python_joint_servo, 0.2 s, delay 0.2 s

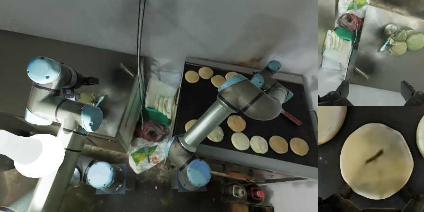R joints 38 -42 71 -120 -90 -225, 574 -739 3, 0 0 -100, -10 -100 0, 88. L joints 72 -126 112 -103 -82 -16, 375 294 434, 47 1 -88, -2 100 0, 88. Camera -84 -20 1094, 46 -3 -89, -2 -100 2
right.servo_j([0.668, -0.727, 1.242, -2.087, -1.574, -3.929])
right.gripper.move(0.088)
left.servo_j([1.265, -2.202, 1.948, -1.794, -1.426, -0.276])
left.gripper.move(0.088)

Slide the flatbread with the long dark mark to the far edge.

right.servo_j([0.681, -0.699, 1.188, -2.061, -1.574, -3.884])
